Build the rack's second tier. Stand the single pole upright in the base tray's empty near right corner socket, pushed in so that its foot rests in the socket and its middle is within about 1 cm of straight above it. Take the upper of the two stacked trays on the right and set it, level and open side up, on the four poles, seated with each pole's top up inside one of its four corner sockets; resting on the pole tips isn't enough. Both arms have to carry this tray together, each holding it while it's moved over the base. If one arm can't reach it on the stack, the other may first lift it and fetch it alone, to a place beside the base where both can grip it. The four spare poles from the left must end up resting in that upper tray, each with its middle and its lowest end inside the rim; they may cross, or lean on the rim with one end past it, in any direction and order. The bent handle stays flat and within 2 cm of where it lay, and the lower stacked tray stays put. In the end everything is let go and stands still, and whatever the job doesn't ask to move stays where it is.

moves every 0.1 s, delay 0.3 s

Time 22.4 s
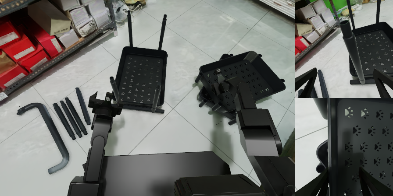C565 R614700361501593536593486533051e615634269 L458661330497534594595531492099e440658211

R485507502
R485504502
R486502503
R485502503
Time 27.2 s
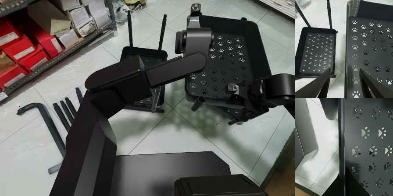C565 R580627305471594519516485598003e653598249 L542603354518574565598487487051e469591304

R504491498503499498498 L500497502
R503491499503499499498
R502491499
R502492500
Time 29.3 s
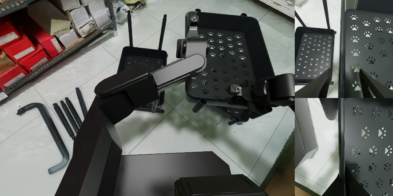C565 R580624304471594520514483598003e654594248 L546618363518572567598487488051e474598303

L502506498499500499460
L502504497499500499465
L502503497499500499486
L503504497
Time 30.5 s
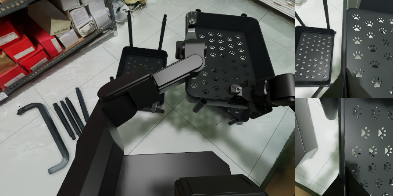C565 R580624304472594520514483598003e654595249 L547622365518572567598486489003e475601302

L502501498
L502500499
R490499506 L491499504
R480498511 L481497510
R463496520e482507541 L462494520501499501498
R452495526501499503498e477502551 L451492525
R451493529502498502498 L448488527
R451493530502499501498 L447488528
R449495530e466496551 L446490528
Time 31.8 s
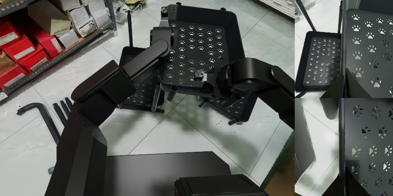C565 R553623316471594520515484598003e637597276 L521620378519573566598486487003e455601301

R449497530e459480539 L445493529
R451495531 L445493529501497501498
R449496531 L443494528501497501498e480492496
R448498529e453478530 L443496528501497501498e483492496
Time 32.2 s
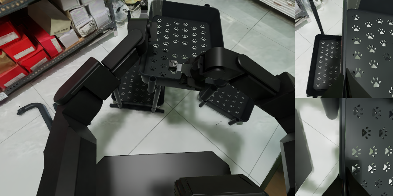C565 R534623325470594519515485598003e622595291 L502620387519573566598486487003e445599299

R449498529e453471528 L443498528500496500498
R452495530 L444496527500497500498
R449494530 L442495527500497500498
R452500528 L444499525500496500498
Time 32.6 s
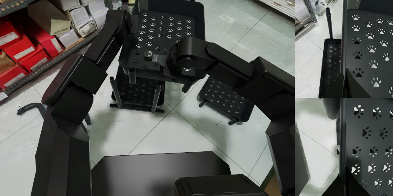C565 R516623334470593520514484598004e605590301 L484620396519572566598487486003e438595297

R458505526e454477513 L448504523500496500498
R474508517e471478508 L465508514500496499498
R490506511502501498497 L481508507499496499498
R498506505 L494504504
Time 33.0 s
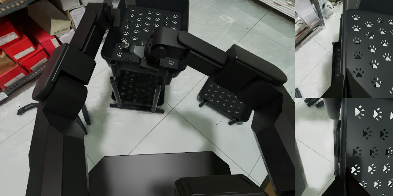C565 R497624343469593519514484598004e588585308 L466621405518572567598488485003e436589298

R498505504 L494503503
R497503503e495492501 L494499502
R497501503e496491501 L494498502
R499498503 L495496501
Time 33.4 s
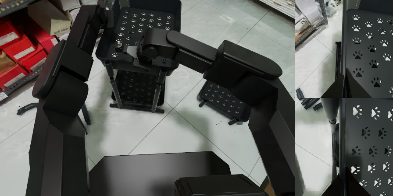C565 R493627346470593520514484598004e581581309 L461625407518573566598487488003e437587299

R499497503 L496495502
R499497503 L496495502
R499497503 L496495502
R499497503 L496495501
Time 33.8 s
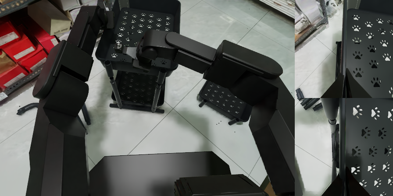C565 R493628346469593520514484598004e581580309 L460625407517573566598487488003e437587299

R498497502 L496496501
R498498501 L496497501
R498499500 L496499500
L497499500
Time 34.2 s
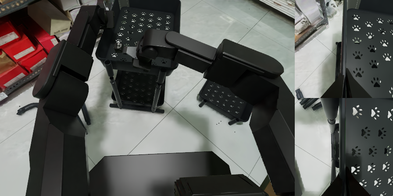C565 R493628346470593521514483597004e581579309 L460625408517573567598487488003e437587299

hold
hold
hold
hold
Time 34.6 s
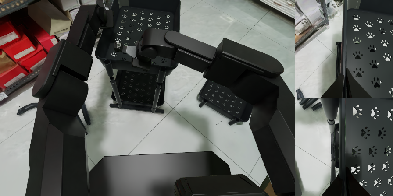C565 R492628347470593521514482597004e580579310 L460624408517572567599487489003e437587299

R500502499 L499503499
R499504499500499499497 L498506498500499499498
R499506498 L497509497
R499507498 L498510497
R500509499e499496500 L500511498
R501511499e499497500 L500513498
R502508499 L501513498
R502509500 L501511499
R502510500 L501512499
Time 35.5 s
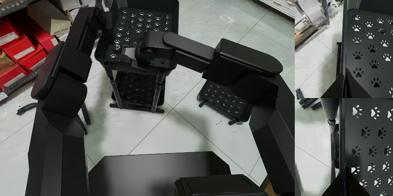C565 R492630346470593521513482597004e580578310 L458626407517572567599487489003e436588298

R502509499 L501512498
R503511499 L502513498
R502512499 L502515499
R502514499 L502517498
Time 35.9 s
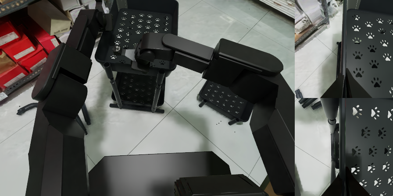C565 R492631346471593521513482597004e579578310 L458628407517572567599487489003e436589298

R502514498 L501518498
R502515498 L501518498
R502515499 L501518498
R502515498 L501518498
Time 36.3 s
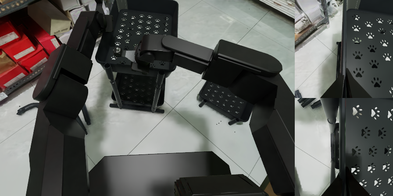C565 R492633346471593521513482597004e579579310 L458630407517572568598487489003e437590298

R502515499 L501518498
R502513499 L501516498
R502513499 L501516498
R502514499 L502517499
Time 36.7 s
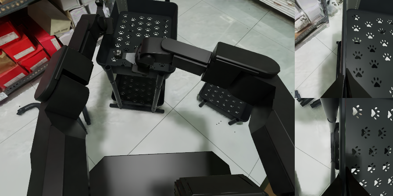C565 R492636346471593521513482597004e579580310 L458632407518572568598486489003e437591298

R502513498 L502517498
R502514498 L501517498
R501514498 L501516498
R501512498 L501515498
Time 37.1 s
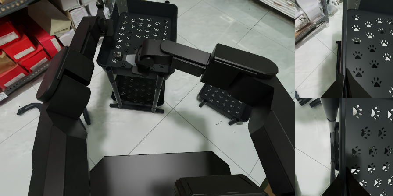C565 R492638347471593521513482597004e579581309 L458635407518571568598486489003e438591298

R501512498 L501515498
R502514498 L502516498
R502512498 L501515498
R501510497 L502513497
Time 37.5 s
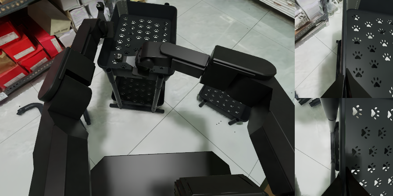C565 R492640347471593521513482597004e578582309 L458637407518572568598486489003e439592299

R501508498 L501511498
R501507498 L502510498
R501507498 L501509498
R501507498 L502509498
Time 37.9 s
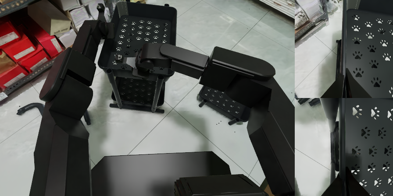C565 R492642347471593521513482597004e578583309 L458638407518572568598486489003e439592299

R501507498 L502509498
R500500500 L500500500500500500498
R500500500
hold
R500502499
R500502499500500500539 L500500500500500500540
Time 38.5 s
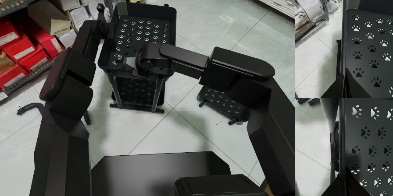C565 R492642347471593521513482597004e578583309 L458639407517572568598486489003e439592299

R500502499500500500539 L500500500500500500540
R500502498499500500529 L500499500500500500530
R501502499499500500508 L501497501500500500510
R501501499 L501497501
L501497501
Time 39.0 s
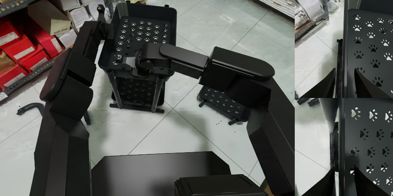C565 R491641347470593522513481597038e578583309 L458639407517572567599487489037e439592299

L500497501
R505488496 L498485493
R510475493 L496474485
R519457489 L488457474503501499500
R535443492 L478449466502498500500
R553455494503501501500 L465461463502494501516
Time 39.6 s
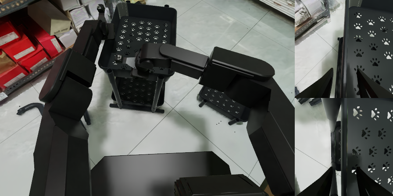C565 R491640345471594520512483598042e580582309 L458638405516574565599487491042e437593297

R561473491 L459477463500490502516
R568488487 L451494461497487504522
R568490487 L446498462496486505515
R566489487 L446498461496487504522e469507470
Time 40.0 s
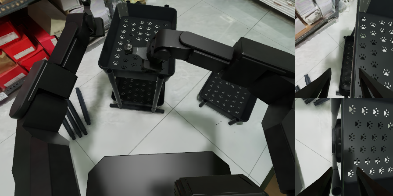C565 R505623342470593522513481597042e594575307 L446624392508575565599488501052e420596287

R566489488 L447499461497487504515e471507469
R557489491e544485468 L455515457497487502517
R547489493e535484472 L459524455497489504510
R532492494 L473538455497493502505
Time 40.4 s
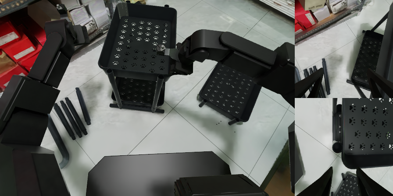C565 R531621338470593521512482598042e616573298 L425624376490580559597495524080e408598276

R524498493 L483544458498495501500
R514501495 L493550460498497500500
R509500497 L497551462499498500500
R505501497 L497551461499498499500
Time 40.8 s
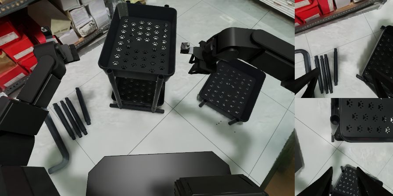C565 R546617337470593522513481597042e629569289 L412637359478582552592499539093e400604262

R505500497 L496552461498498499500
R505500497e503489497 L494551461498497499500
R505500498e502489497 L495551462498497498500e502526466
R507499500 L497552462498497498500e506527467
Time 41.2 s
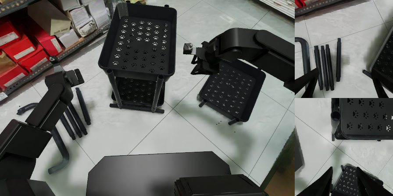C565 R548617337470593522513481597042e630569288 L411660344476583550590500543093e398615250

R503501499 L501554464499497499500
R501502499 L501557466498497498500
L497560467498496498500
R501502499 L493564477498496499500
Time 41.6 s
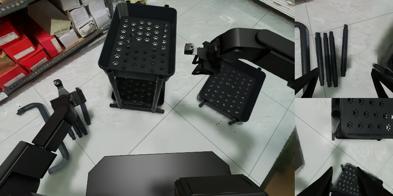C565 R549617336470593522512481597042e631567288 L409681330474583549589500546093e400625238

L493568487497497498500
L491559495497497499500
Re499493500 L487548499496496500500
Re499493500 L489529505498497500500
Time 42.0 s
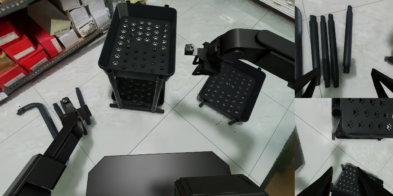C565 R549617336470593522512481597042e631567287 L410705320475583549588499547093e406634231

R501498501 L492518506e512507510
L497510501e507505503
L498505499
L497498502
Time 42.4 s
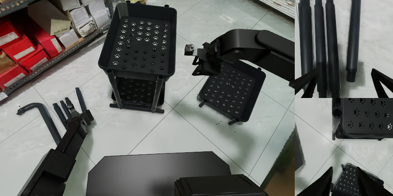C565 R549617336470593521512482597042e631565287 L408721320474585546587500549093e413639235

L497498502
L496498502
L496497502
L498497502
L498498502
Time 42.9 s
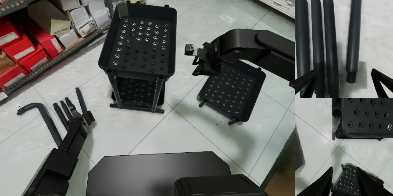C565 R549617336470593522513481597042e631565287 L408724320474585545587500549093e414641235

L499498502
L498498501
hold
hold
L498501502
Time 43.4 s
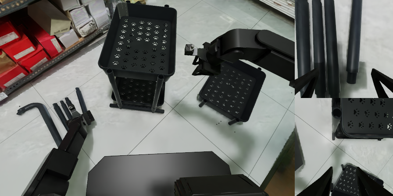C565 R549617336470593522513481597042e631565287 L408724320474585545587500550093e414641236

L497503504
L494505504501499501500
L495508502
L499511500
L503509500
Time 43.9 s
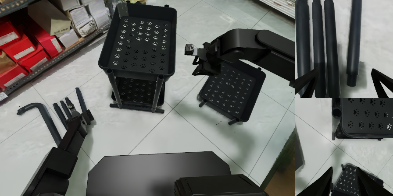C565 R549617336470593522513481597042e631565287 L406723322474584547587500549093e415640236

L503508501
L503509502
L503511502
L503511502
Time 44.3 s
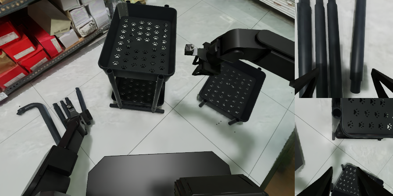C565 R549617336470593522513481597042e631565287 L404725323472584547587501550093e415640238

L504510500
L503510499
L504511500
L504511501
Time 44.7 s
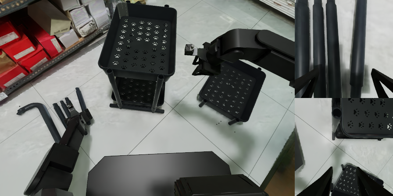C565 R549617336470593522513481597042e631565287 L403727324473584547586500550093e417641241

L504511501
L504511501
L505512500
L505512501
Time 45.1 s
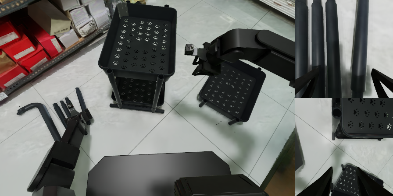C565 R549617336470593522513481597042e631565287 L402729326473584547586500551093e418641243

L505509500
L505509500
L506510501
L507510500
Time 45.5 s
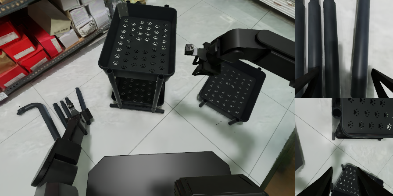C565 R549617336470593522513481597042e631565287 L402731327473584547586500551093e420641247

L507510501
L505510501
L505508500
L505508499
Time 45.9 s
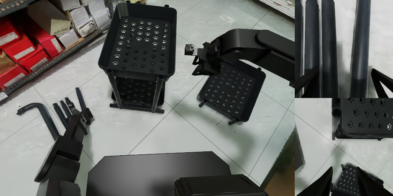C565 R549617336470593522513481597042e631565287 L402733328473584547586499551093e421640250

L505509499
L505507498
L505505498
L506504498
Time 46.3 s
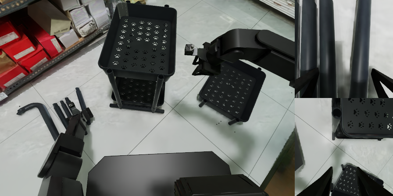C565 R549617336470593522513481597042e631565287 L401735329473584547586499551093e423640253

L505504498
L506504498
L505504498
L505503499
L503502499
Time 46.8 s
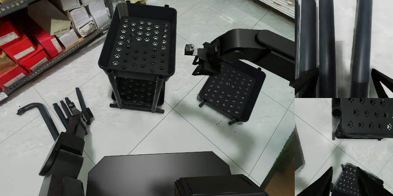C565 R549617336470593522513481597042e631565287 L401736329473584547586499551093e424640254

hold
hold
hold
L501501499500500500460
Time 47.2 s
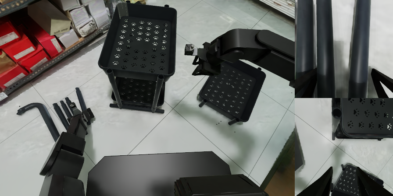C565 R549617336470593522513481597042e631565287 L403736329473584546586500551093e424640254

L501501499500500500460
L501501500500500500460
L501500500500500500460
L500501499500500500460
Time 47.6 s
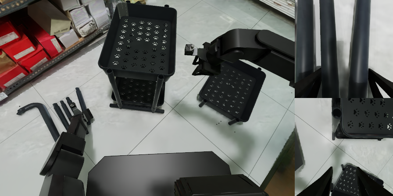C565 R549617336470593522513481597042e631565287 L403736329473584546586500551068e424640254

L500500500500500500460
L500500500500500500460
L501492498
L502484496
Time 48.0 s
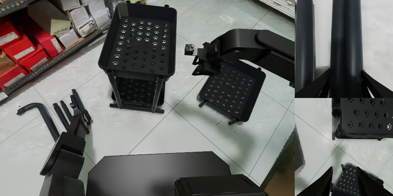C565 R549617336470593522513481597042e631565287 L403736329473584547586500550048e424640254

L503465496
L497448495
L499430503505502500490
L507422508506503500490
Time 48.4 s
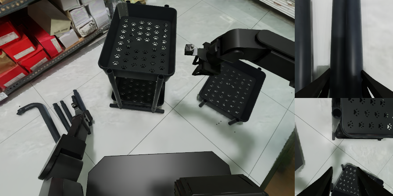C565 R549617336470593522513481597042e631565287 L406734327473586543586501551048e422641249

L511420523507506500490
L510422531506507499490
L504426537505506500490e485480513
L502426543505506501490e489479520
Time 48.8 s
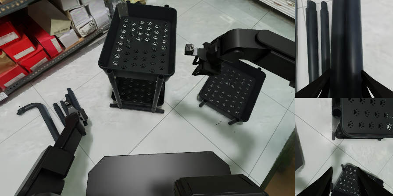C565 R549617336470593522513481597042e631565287 L406713323473587542586502551048e411637237

L504430542504504500490
L500428540504505502490
L498429538504505502490
L498432536503505501490
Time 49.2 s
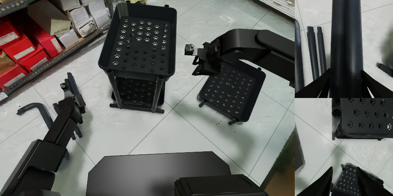C565 R549617336470593522513481597042e631565287 L410689335478587545589500545048e406630242

L502433536503505501490
L501434535503504502490
L507438535502504502490
L513443534501504501490
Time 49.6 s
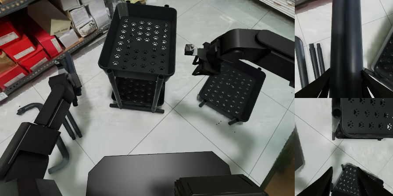C565 R549617336470593522513481597042e631565287 L412664350482586547592499538048e404620253

L530451534501505500490
L541456534501505500490
L549463531501506499490
L549465530501506500490
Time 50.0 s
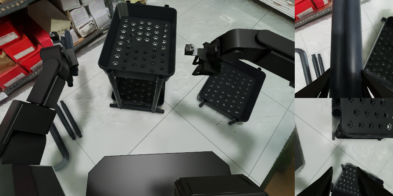C565 R549617336470593522513481597042e631565287 L416640363483585549595500532048e405609266

L551470526501506500490
L554473524501505500490
L559480518500506500490
L562485514500506500490
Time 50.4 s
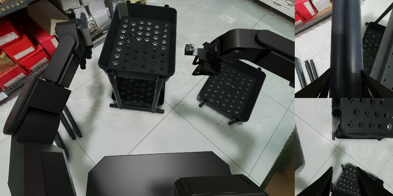C565 R549617336470593522513481597042e631565287 L436626376488585551597500523048e416603281

L563493507501506500490
L564499503500506500490e533490518
L564502500500506500490e534490516
L564498501501506501490
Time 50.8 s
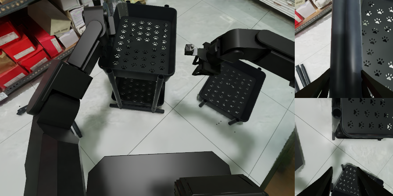C565 R549617336470593522513481597042e631565287 L461620384493585552599499515048e430598293

L565502502501506500490
L565507502500506500490
L545529504500504500490
L526546509
